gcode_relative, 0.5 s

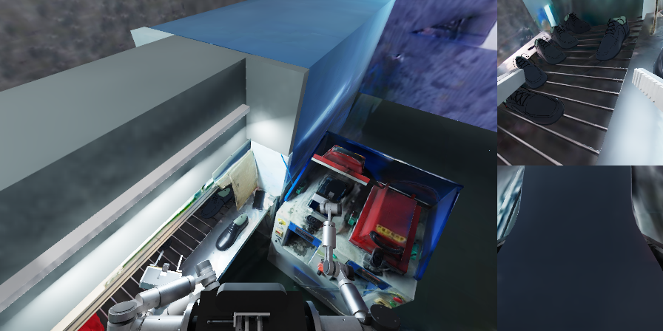R 708 -516 141, 63 -47 -62, -59 -81 1, 92. L 331 401 174, 94 -1 -35, -12 -95 -29, 92. Camera -52 8 1267, 68 0 -73, 0 -100 0

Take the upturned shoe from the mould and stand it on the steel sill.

T1 G91 G1 X5.2 Y-3.6 Z-1.8 A0.0 B0.0 C0.0 S91.6
